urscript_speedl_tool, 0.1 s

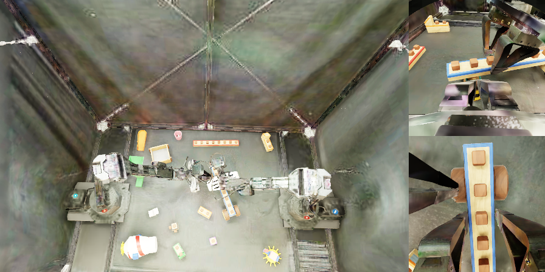R 92 1174 327, -10 94 33, 94 -2 34, 31. L 45 1181 349, 88 47 9, 10 -1 -99, 0. Camera 1244, 1 90 44, 100 -2 0

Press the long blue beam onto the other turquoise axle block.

speedl(in_tool([0.003, 0.001, 0.005, 0.00, 0.00, 0.00]), a=5) # right
rq_move(255) # right
speedl(in_tool([0.000, 0.000, 0.000, 0.00, 0.00, 0.00]), a=5) # left
rq_move(255) # left
